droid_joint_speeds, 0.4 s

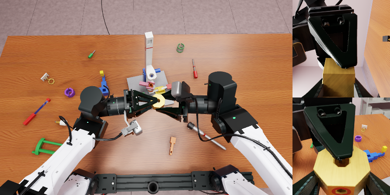R joints 19 68 47 -9 -60 -25, 246 -18 279, 15 96 -25, 99 -16 -3, 44. L joints -19 75 33 41 65 90, 248 4 286, 10 -99 0, 0 0 -100, 27. Camera 58 35 795, 37 -1 -93, -2 -100 1

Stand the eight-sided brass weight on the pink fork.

[0.00, 0.00, 0.01, 0.00, -0.01, 0.00, 1.00, -0.01, 0.03, -0.03, 0.02, 0.04, 0.00, 0.37]
